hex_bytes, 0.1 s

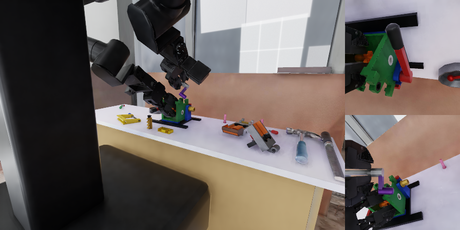R 36 47 710, 21 49 84, -66 71 -25, 13. L 11 173 767, 61 62 50, 33 -77 54, 16. Camera 231, 0 25 97, 100 0 0

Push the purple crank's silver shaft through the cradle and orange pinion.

800800800800800800FFF80B80681C800800800FFF
